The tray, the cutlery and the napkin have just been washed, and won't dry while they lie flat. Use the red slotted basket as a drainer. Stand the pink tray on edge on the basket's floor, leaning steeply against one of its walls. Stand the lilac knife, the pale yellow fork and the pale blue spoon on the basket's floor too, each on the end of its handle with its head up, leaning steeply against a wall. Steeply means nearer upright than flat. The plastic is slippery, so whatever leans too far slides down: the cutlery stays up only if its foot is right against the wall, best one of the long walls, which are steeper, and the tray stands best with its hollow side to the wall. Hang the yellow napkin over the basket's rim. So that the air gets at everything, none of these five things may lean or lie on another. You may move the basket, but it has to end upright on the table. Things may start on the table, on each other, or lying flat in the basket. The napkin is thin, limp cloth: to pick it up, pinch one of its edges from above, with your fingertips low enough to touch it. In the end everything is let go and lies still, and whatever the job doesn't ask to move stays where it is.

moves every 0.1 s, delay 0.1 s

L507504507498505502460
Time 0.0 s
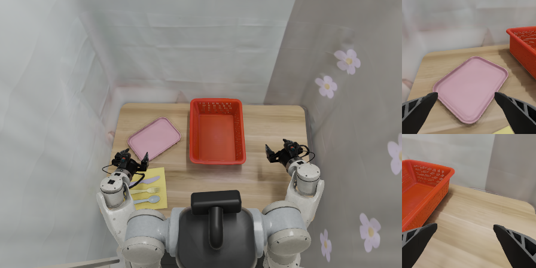C566 R576766354475557579595499531083e569758236 L423768346516557580598502480082e442757227

L514507513496509504460
L526513525492518508460
L535518534488525510478
L538521537487527511491
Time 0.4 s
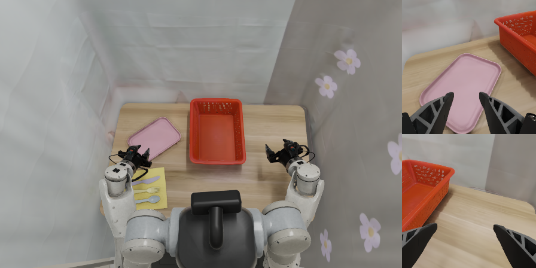C566 R576766354475557579595499531083e569758236 L434773356528568568589508455030e427755239

L539522536486527512500
L538522531485528512500
L536521528484527512500
L533520521483526512500
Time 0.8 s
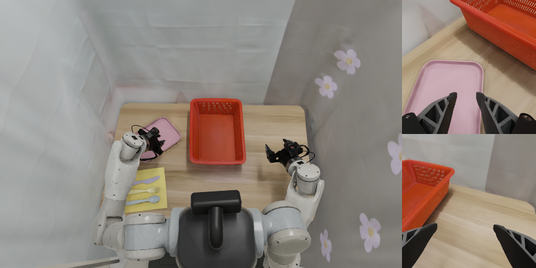C566 R576766354475557579595499531083e569758236 L451782368538585537562507422029e411745269

L532517514482526512500
L529515499479524511500
L529513486477522510500
L519507464477515508500e499453540
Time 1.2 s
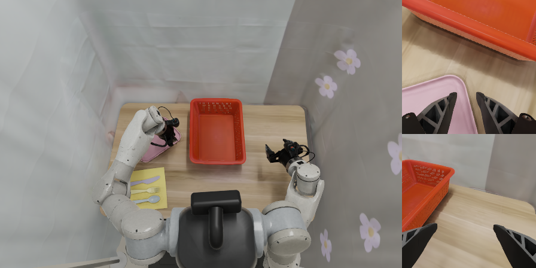C566 R576766354475557579595499531083e569758236 L464788369532595501533490406029e412734294

L509502446477509507500
L496499439482504506500
L495496437485501505500
L489496436488500506500
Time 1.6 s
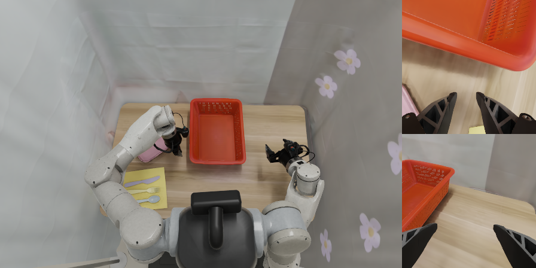C566 R576766354475557579595499531083e569758236 L468789346524592469524463410029e408718303

L486496436491502507500
L477498439497504510500
L463499437500504516500e490408501
L446502435506506521500e495412492
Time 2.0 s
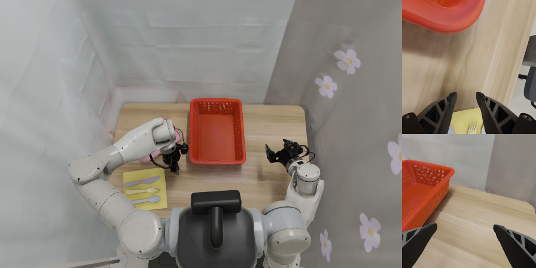C566 R576766354475557579595499531083e569758236 L464788325514590460525458413029e402700301

L436503438511508523500e500421488
L434503451517511523500e506435487
L437503463520513523500e511453493
L455501475515511517500
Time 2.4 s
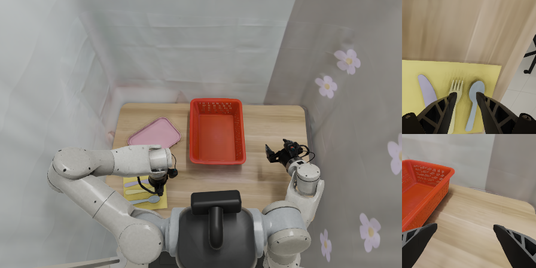C566 R576766354475557579595499531083e569758236 L439791305479596482523487404029e402674299

L468500482511508512500
L483501489506504506500
L491501494502503503500e510492507
L496500498e510492507
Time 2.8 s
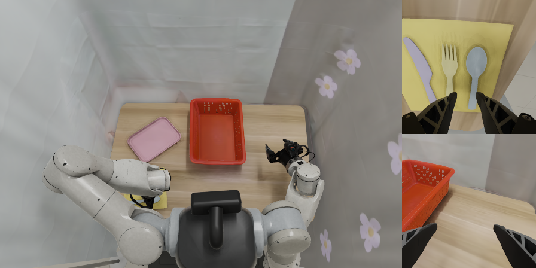C566 R576766354475557579595499531083e569758236 L430791301467594494516500401029e404669298

L498499499
hold
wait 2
L498507495
L495514490
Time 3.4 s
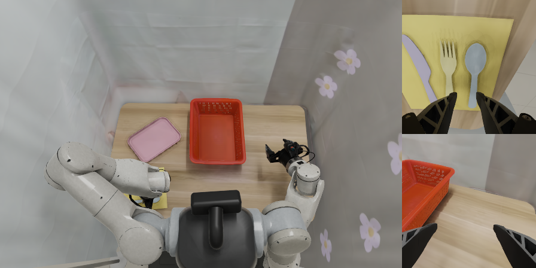C566 R576766354475557579595499531083e569758236 L429791300466594495515500401029e406668300

L494520488
L496521492e515510520
L498516496e521502522
L497509499
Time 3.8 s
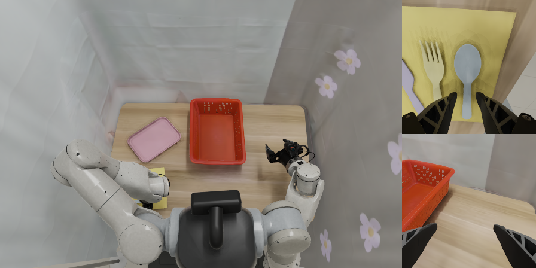C566 R576766354475557579595499531083e569758236 L428799297467594495515500401029e407672304

L498505499
L499502499e506499505
Le506498504
hold
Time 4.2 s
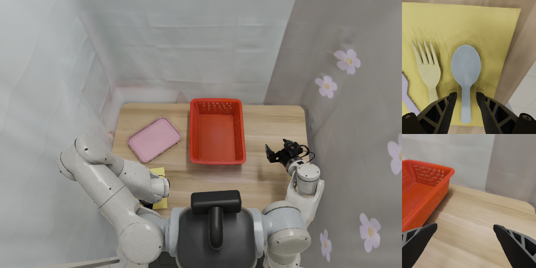C566 R576766354475557579595499531083e569758236 L427800297467594495515500401029e411672307

hold
hold
L500500500500500500472
L500500500500500500472
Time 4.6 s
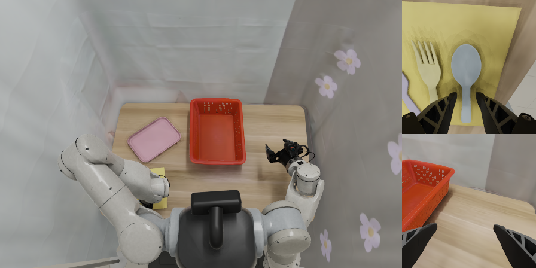C566 R576766354475557579595499531083e569758236 L427800297467594495515500401022e411672308

L500500500500500500485
L500501500501500500489
L501500500
hold
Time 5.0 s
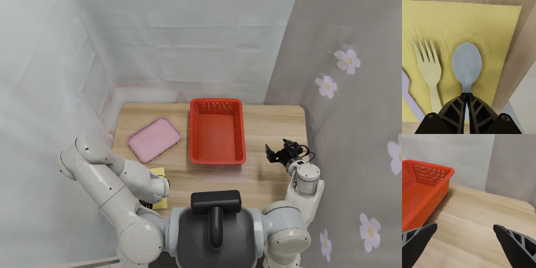C566 R576766354475557579595499531083e569758236 L427800297466594495515500401000e411672307

hold
L501489500
L502478500
L515465509497500496500e521451489
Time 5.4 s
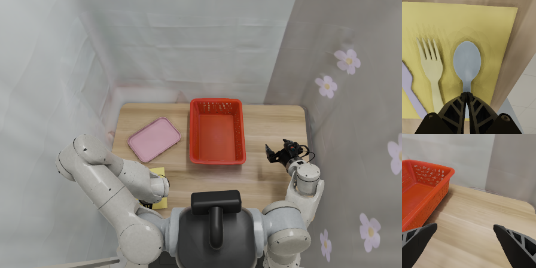C566 R576766354475557579595499531083e569758236 L427795297466594495515501401000e413665305

L528456518494499492500e531440484
L538459532493500490500
L546467537492500488500
L549470540492499488500
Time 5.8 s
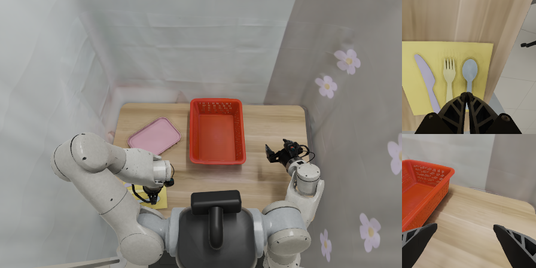C566 R576766354475557579595499531083e569758236 L440781304479596484516487402000e420650301

L549470540492499487500
L550470541493499487500
L550471541493499487500
L552474539494499485500
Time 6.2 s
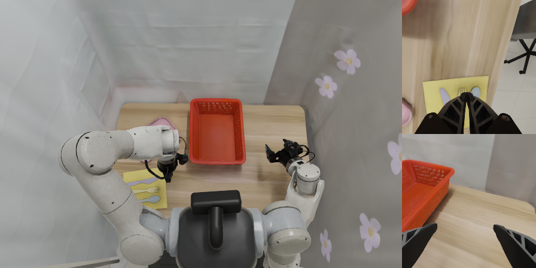C566 R576766354475557579595499531083e569758236 L461769319497596471513472405000e426647302

L553477539496499484500e501517516
L555480538499498482500e496522516
L556483538501498480500
L557486536504498478500
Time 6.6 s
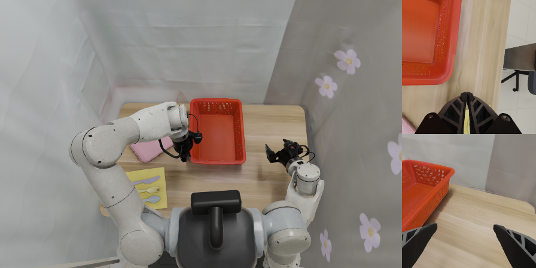C566 R576766354475557579595499531083e569758236 L484759335522592467507465407000e428653308

L558489536506498478500
L558493535509497476500e490534515
L559496536512496475500e487540515
L557500533513496473500
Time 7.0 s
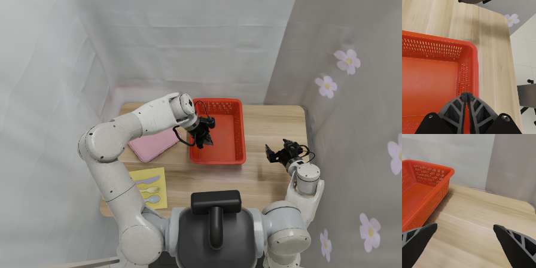C566 R576766354475557579595499531083e569758236 L511755352557580482499478402000e426666314

L557502531515496473500
L542505522512496480500
L529504514509497486500e499529507
L519502508505499492500e499521504
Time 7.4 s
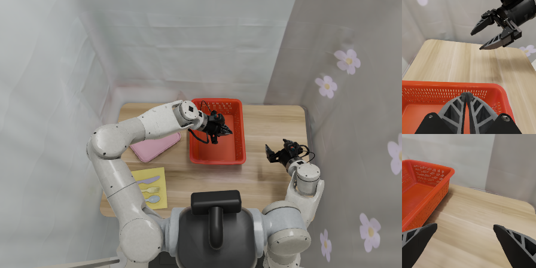C566 R576766354475557579595499531083e569758236 L530755363579561499501498400000e424678318

L510502504502499495500
L505500503502500497500
L502502499
hold
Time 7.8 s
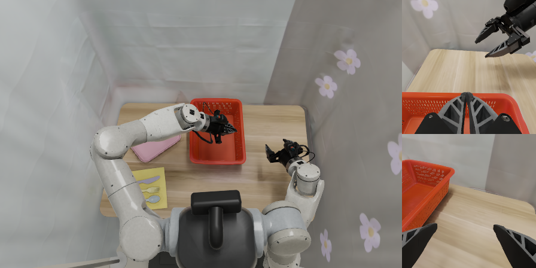C566 R576766354475557579595499531083e569758236 L532756365582557502501501400000e424682319

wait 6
L490502494496500505528
L480504489493500510528
L461506481489500517519
L447510473485501523500
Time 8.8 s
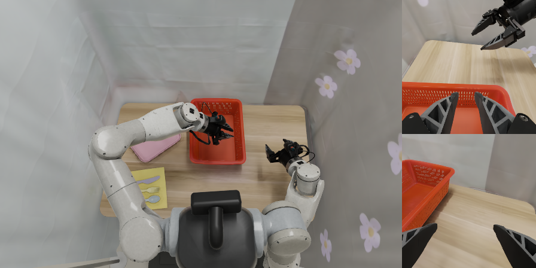C566 R576766354475557579595499531083e569758236 L524758359572569494501490401027e422679317

L442510471486500524500e487484488
L441511470487500524500e487489489
L442513467489500523500
L443514467492500523500
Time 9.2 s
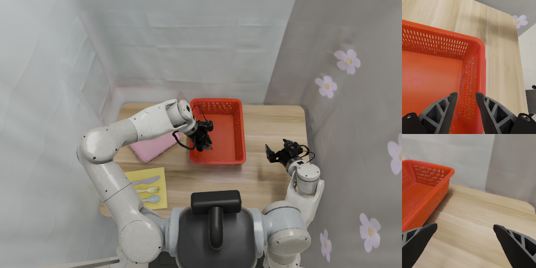C566 R576766354475557579595499531083e569758236 L499764346544587478508472404027e418672313

L442516465494501522500
L443516465495501521500e488492488
L443517464498501520500e485494486
L445518463500502518500
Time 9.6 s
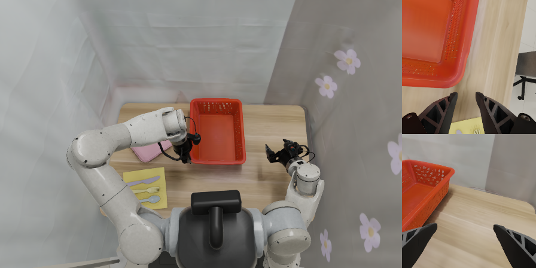C566 R576766354475557579595499531083e569758236 L475771332515595472517470406027e414667308

L446519461502502517500
L446519461503502517500
L447520460505503516500e487495484
L448521460507504515500e485499484
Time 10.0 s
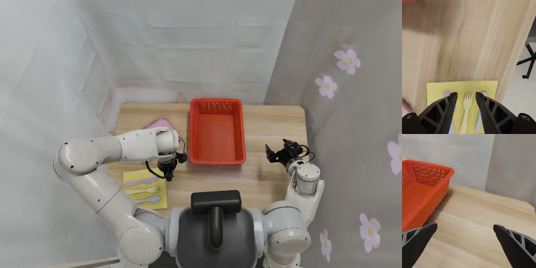C566 R576766354475557579595499531083e569758236 L452780317489597478520480404027e408666302

L450521459508504514500
L452521459509505513500
L464515467507504509500e497498496
L475510475504502506500
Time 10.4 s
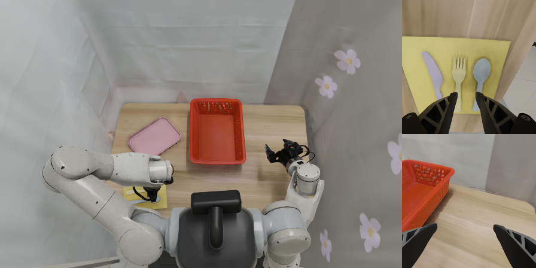C566 R576766354475557579595499531083e569758236 L432788302470595491516496401027e404667297

L485506487503501504500
L492504489501500502500e507496506
L497501495e510493507
L498499498
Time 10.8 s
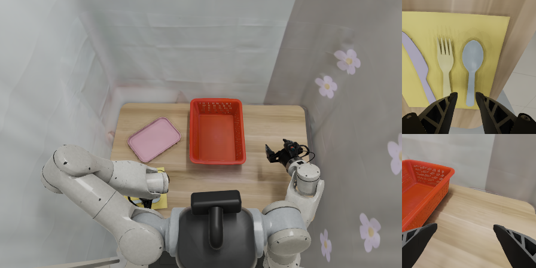C566 R576766354475557579595499531083e569758236 L428790299467594495515500401027e404667298

hold
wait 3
L499509497
L498519495
L498524494e512515520
